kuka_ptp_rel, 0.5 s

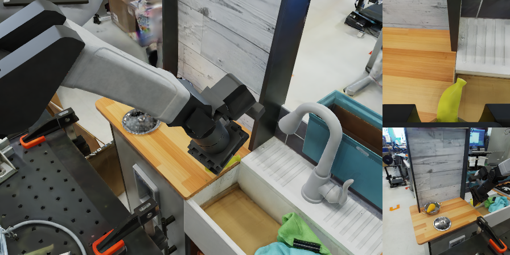R joints -7 156 112 -17 -12 -11, 557 -38 39, 49 15 -86, 15 -98 -9, 27. Camera 238 -378 626, 43 56 -71, 79 -61 0

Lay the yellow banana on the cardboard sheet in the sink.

PTP_REL {A1 -4.62, A2 4.71, A3 -0.21, A4 1.97, A5 -2.30, A6 -3.54}
GRIP(21.2)
